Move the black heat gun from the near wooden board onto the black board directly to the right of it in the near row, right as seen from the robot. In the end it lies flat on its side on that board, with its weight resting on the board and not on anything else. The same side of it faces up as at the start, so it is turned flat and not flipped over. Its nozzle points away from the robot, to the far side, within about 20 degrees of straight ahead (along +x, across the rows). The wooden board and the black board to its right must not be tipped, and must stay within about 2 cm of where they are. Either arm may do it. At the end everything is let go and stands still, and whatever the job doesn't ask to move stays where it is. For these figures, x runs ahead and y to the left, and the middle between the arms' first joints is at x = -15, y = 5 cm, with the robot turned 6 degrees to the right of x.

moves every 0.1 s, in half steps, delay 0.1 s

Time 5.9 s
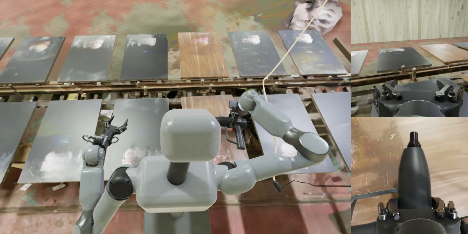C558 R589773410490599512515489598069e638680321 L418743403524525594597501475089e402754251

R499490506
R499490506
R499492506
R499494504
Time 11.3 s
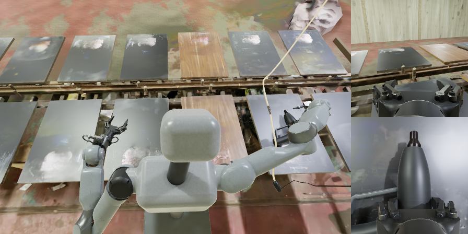C558 R703785406509599513598488516069e634681334 L418743403524525594597501475089e402754251

R503500496
R502502498
hold
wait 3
R500500500500502500522
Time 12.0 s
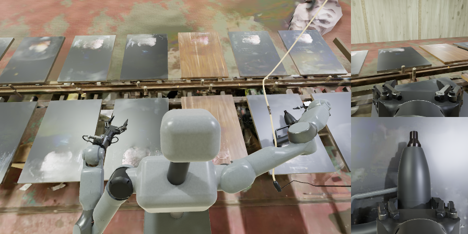C558 R703786406510599513598488516069e634681334 L418743403524525594597501475089e402754251

R500498500500502500522
R500498500500500502518
R497502496500500502506
R497494494
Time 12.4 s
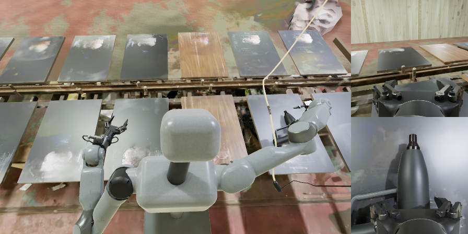C558 R703784407510599514598488515089e634680334 L418743403524525594597501475089e402754251

R495482493e497480496
R497452490e498464486
R494428489
R489410495
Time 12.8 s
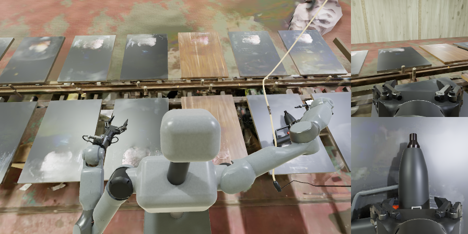C558 R703777404510599512598488515089e634675332 L418743403524525594597501475089e402754251

R489406493
R491424495
R494442499
R496472497e504496485
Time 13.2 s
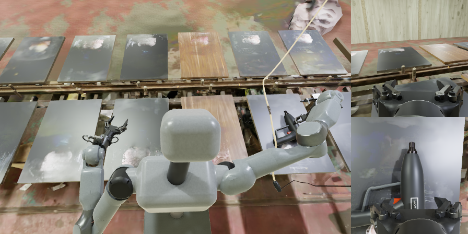C558 R701762403510599513598488515089e634669327 L418743403524525594597501475089e402754251

R500490498e505506489
R494502503
R496504499
R497502496
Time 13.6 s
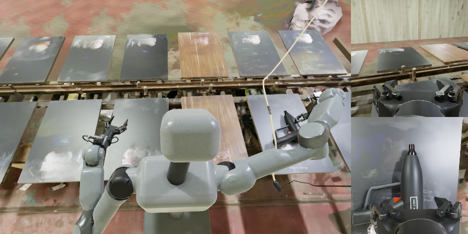C558 R701760403510599514598488515089e634668325 L418743403524525594597501475089e402754251

R499504496
hold
hold
hold
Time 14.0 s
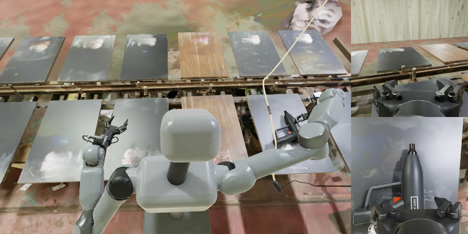C558 R701760403510599513598488515089e634668325 L418743403524525594597501475089e402754251

hold
hold
hold
hold
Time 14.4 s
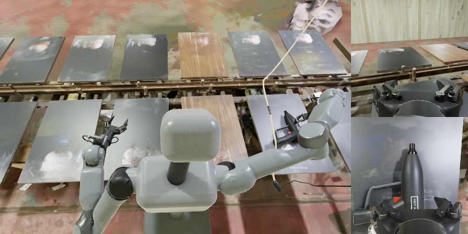C558 R701761403510599513598488515089e634668325 L418743403524525594597501475089e402754251

hold
hold
hold
hold
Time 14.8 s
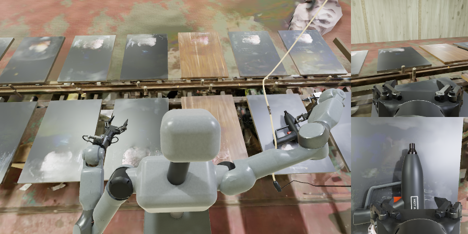C558 R701761403510599513598488515089e634669325 L418743403524525594597501475089e402754251

hold
hold
hold
hold
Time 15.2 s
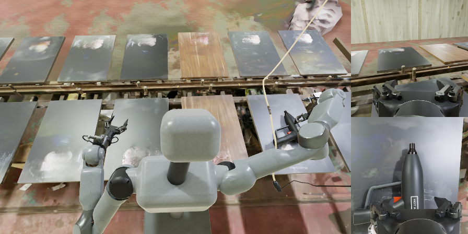C558 R701761403510599513598488515089e634669325 L418743403524525594597501475089e402754251

done
